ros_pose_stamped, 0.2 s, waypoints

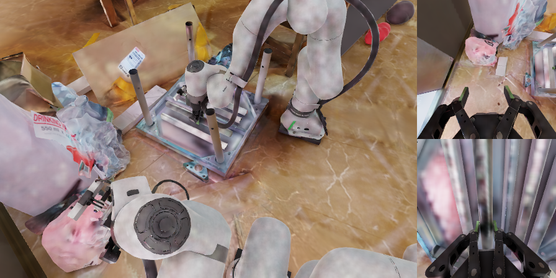R 442 -177 54, 0 -3 -100, -12 -99 3, 32. L 351 441 412, 50 0 -87, 0 -100 0, 85. Camera 100 490 1024, 22 -50 -84, -92 -40 0
right_pose: {position: {x: 0.4420, y: -0.1770, z: 0.0535}, orientation: {x: 0.998, y: -0.060, z: 0.003, w: 0.014}}
right_gripper: {position: 0.0319}
left_pose: {position: {x: 0.3507, y: 0.4405, z: 0.4122}, orientation: {x: 0.966, y: 0.003, z: 0.257, w: 0.001}}
left_gripper: {position: 0.0850}

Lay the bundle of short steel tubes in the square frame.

right_pose: {position: {x: 0.4457, y: -0.1742, z: 0.0488}, orientation: {x: 0.998, y: -0.057, z: 0.001, w: 0.000}}
right_gripper: {position: 0.0003}
left_gripper: {position: 0.0856}
